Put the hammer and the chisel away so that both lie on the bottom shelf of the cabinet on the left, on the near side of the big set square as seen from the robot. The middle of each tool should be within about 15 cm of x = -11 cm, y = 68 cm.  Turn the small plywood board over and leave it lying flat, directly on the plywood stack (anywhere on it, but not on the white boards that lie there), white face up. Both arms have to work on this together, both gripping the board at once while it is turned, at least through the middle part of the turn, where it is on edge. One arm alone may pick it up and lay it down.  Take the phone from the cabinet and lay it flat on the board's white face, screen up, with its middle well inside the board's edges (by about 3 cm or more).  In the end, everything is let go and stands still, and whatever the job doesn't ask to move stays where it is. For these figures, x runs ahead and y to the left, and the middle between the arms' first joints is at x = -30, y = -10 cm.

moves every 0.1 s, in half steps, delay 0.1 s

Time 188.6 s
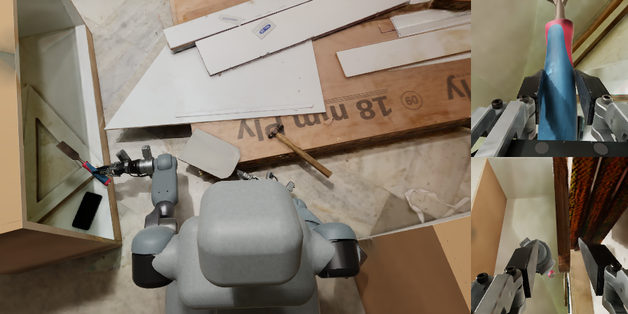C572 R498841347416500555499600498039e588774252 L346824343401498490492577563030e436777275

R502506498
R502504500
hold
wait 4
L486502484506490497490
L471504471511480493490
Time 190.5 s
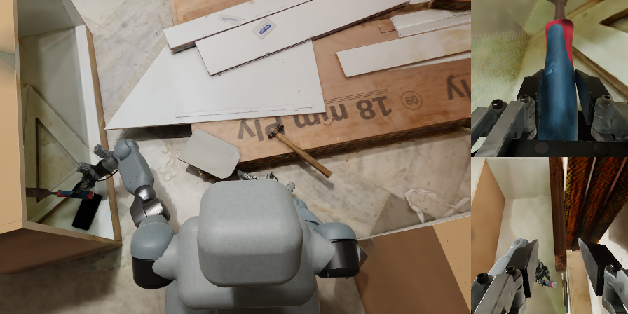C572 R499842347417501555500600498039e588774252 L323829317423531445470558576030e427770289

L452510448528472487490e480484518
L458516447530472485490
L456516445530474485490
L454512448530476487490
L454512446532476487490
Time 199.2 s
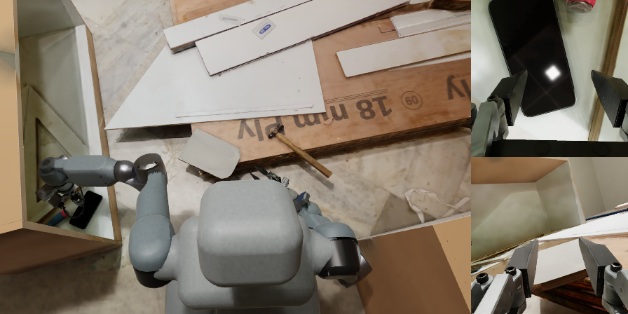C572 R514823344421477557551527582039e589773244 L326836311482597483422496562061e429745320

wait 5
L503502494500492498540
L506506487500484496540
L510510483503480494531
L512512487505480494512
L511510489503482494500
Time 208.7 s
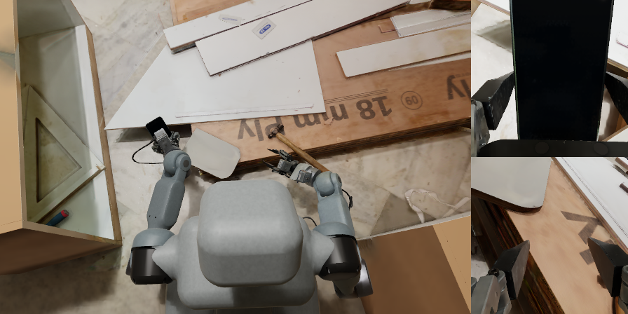C572 R529829363429544555535454582056e588772235 L419824382464570562585497552080e424777248

R546502552485522476500e505504527 L572498488487514488490e474492519
R546500554482522482500e507506541 L572498486485514488490e463490526
R555506548477522491500 L566494487485516492490
R555506545474520501500 L572498488483516490490
R562508541475522511500 L572502486481516492490e496498536
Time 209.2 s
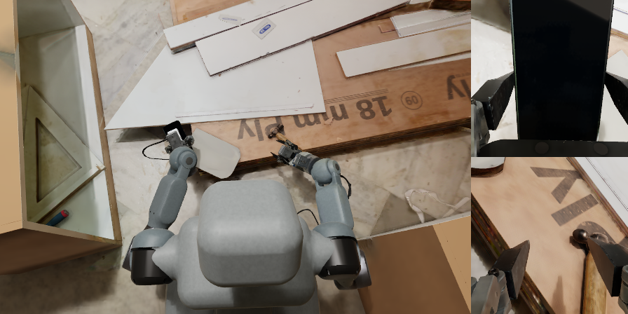C572 R540831374448564557544463582056e589773242 L437825378479581555591495542080e421776252

R564508537476522517500 L570502486481516492490e474490547
R558510525479520522500 L560502487480516496490
R548508518486516521500 L549504490482514496490
R539510510488514517500 L541504493486512496490e473484547
R523506507493508509500 L518500498492506499490e466482534
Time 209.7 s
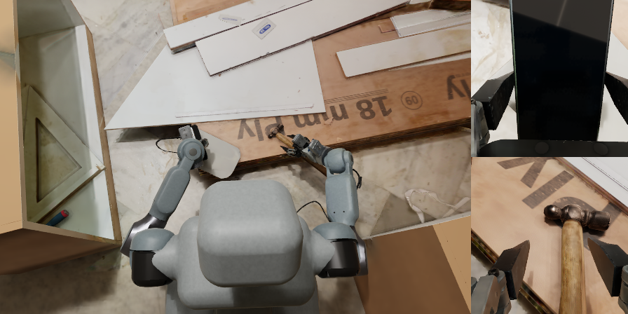C572 R551832380445565553560486579056e589774251 L453827373491591541595495531080e419775262

R517502506497506510500 L516500498494506501490
R517502506497508512500 L519502496492506499490
R522504504495508509500 L525504495492506497490e478484534
R516502504495506507500 L518502498494504499490e465476538
R516502504497506508500 L510500499494504501490
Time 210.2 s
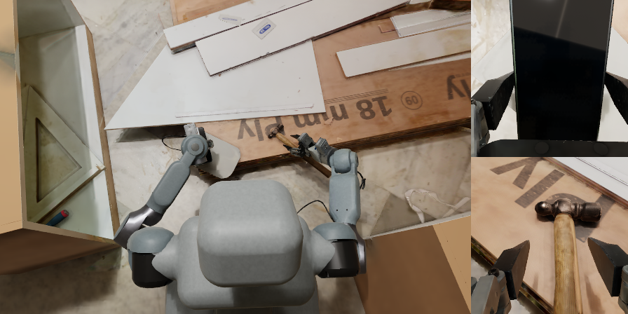C572 R554833381442562553564494576056e588774252 L458828371494593535596496526080e414771270

R516502504497506508500 L514500498494504499490
R514504502497506508500 L514500500494504499490e479480530
R512502503497506508500 L516502498494506499490e470472535
R510502503 L504498502
R508500503 L504500502
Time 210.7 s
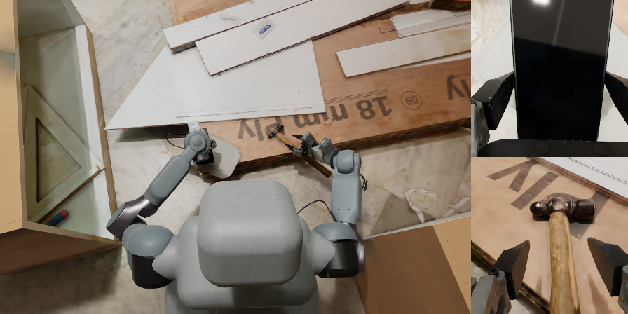C572 R556833381440559554567500574056e588775253 L461828371495595530597498523080e409767277

R504500500
R504500500
R504500500 L502498502
R504500500 L504498502
hold
hold
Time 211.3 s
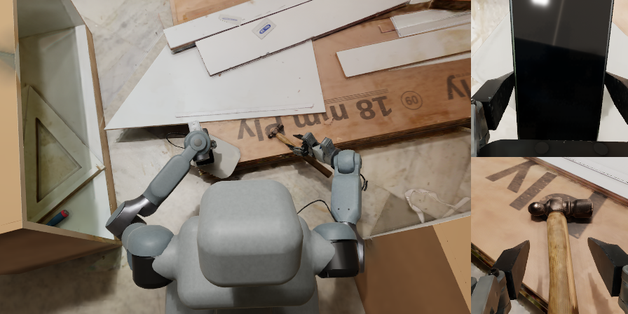C572 R557833382440559555568500574056e587775253 L461828371495595530598498522080e409767278

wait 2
R495518506 L519506494492506499490
R488536513 L540514486482512500490
R482546514 L540528488482512502490e508484553
R483548512 L529540493486510502490e496476550
R487538511 L504548496492506503490
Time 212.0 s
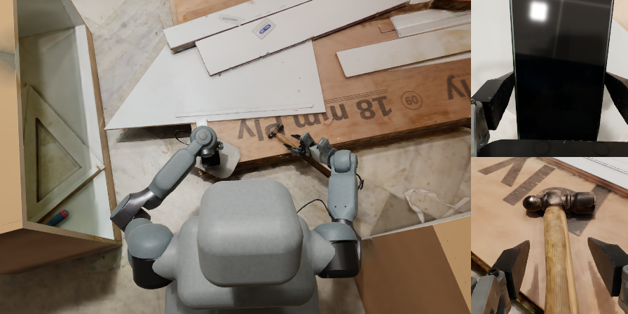C572 R555839384440559555568500573056e585776256 L469832369498598521599499516080e411765284

R489528507 L500548496
R493514505500498500460e509496509 L496538496e484482516
R496508502500498500460e511496505 L499530494e477474524
R500506500500500498460 L492514501500500504522
R500502500500500500472 L496508500500500502522
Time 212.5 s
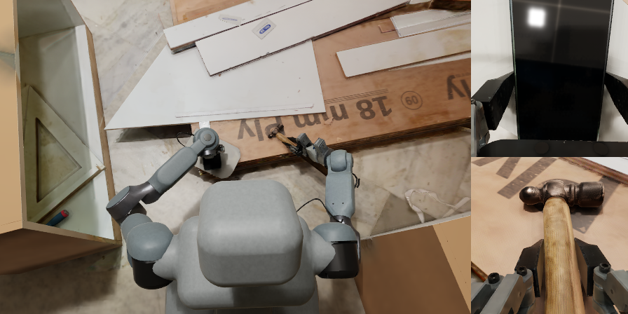C572 R553844385440559554567501574028e585776259 L470841368498598518599500514081e408761289

R500500500500500500472 L500504498500500502519e481474522
R500498500500500500472 L498502496500500502506e475466527
R500480500 L492484499
R500460498 L496470498
R500440502 L500454498e473460527
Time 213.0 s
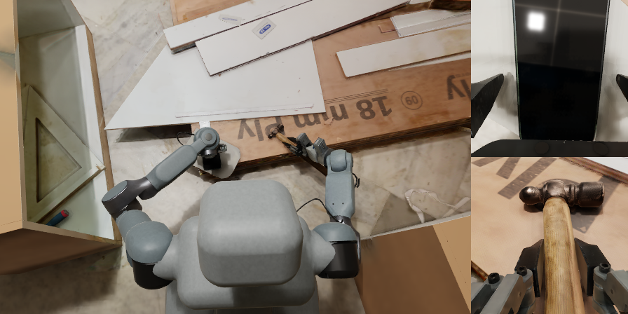C572 R553843385440560554568502574028e585776258 L469839368497598518599501514101e406757293

R501428508 L500446500e466450534
R499448508e519492494 L496464504
R499474506e516494498 L498490498
R500492504 L495504491
R496492502 L495504493
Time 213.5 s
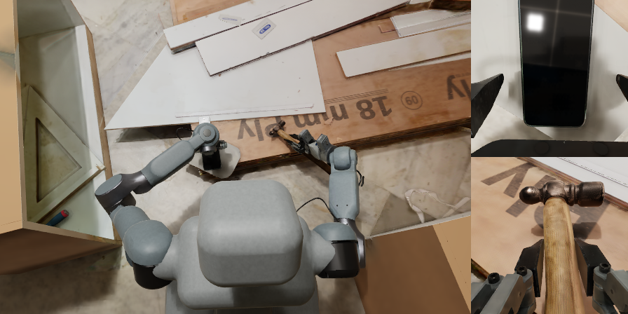C572 R553834385441559554568501574028e588775256 L470831369497598519599500514101e402752297

R500492504 L497504494
R500490504
R500492504
R498494504
hold
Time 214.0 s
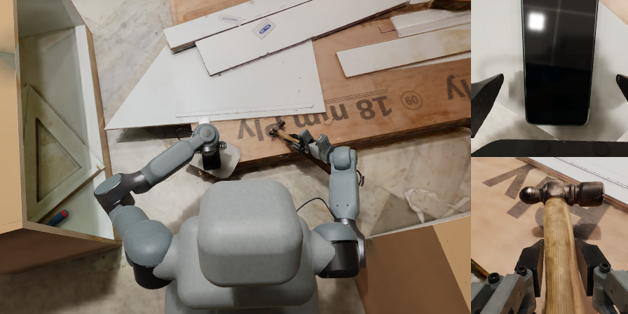C572 R553833385440559554568501574028e588774256 L469831368497598518599501514101e401751297

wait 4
R483496506498498500490 L513496510506512499500
R469494511 L526494519510522497500
R452490515496496502490 L536490524515528496500e484468520
R444492516496494504490 L537490528517532494500e477458524
R444490516496492502490 L533488532519534494460
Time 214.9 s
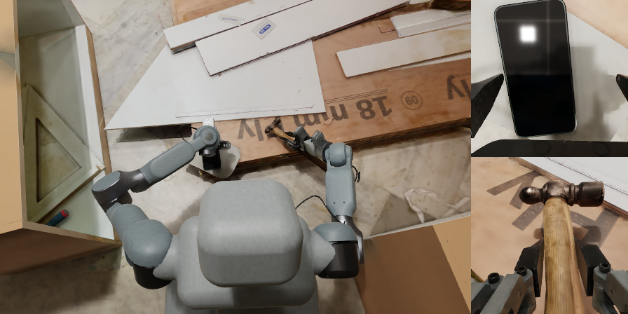C572 R547831388439560552566502575028e587775260 L475830372504596526600496499101e400748299

R446494512494490499490 L535490528517536494460
R449494508494486499490 L536490524517536494465e482462518
R449494510494484497490 L533488526517534494484e481454524
R453498507494480495490 L527488527517534494494
R453496505496478496490 L527490525515534492500
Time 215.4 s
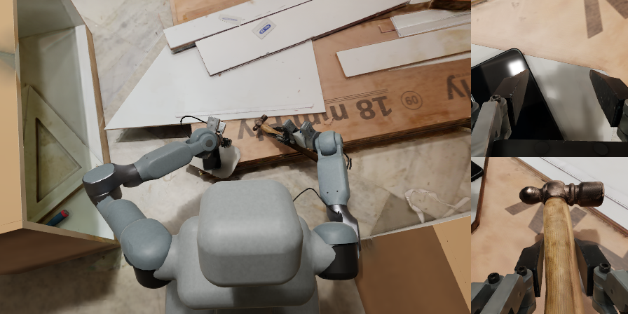C572 R533829390434562542557505582028e586774269 L486827379521590538594492466058e395739303

R459496503497476494490 L522492523513534491500e484456518
R462498502497472492490e515478560 L520490522513534491500e485448524
R464498502499470490490e517474564 L513488526515534492500
R466498500499470490490 L511490523513532491500
R466498498499468490490 L508492521513532491500
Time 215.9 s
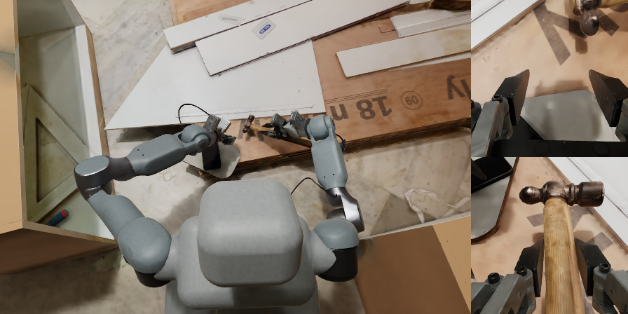C572 R523827391430567525536502593028e588770284 L493823384543582539577490437057e392729307

R468498498499466490490 L508488521513534491500e498466518
R468498498501468490490 L502490518511534491500e498468518
R466498496501468490490e504460567 L498488520513532491500
R468498496501468490490e504456567 L492490515513532491500
R476500497501470488490 L491490511513534491500
